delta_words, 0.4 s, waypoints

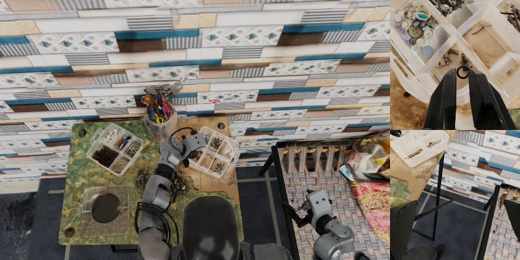R 321 904 224, -36 57 73, 91 4 42, 82. L 14 1053 428, 52 83 19, 36 -1 -93, 11. Camera 1095, 1 89 45, 100 -1 0

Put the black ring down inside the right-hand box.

R right 0 tipaway 0 L left 1 away 1 open 15
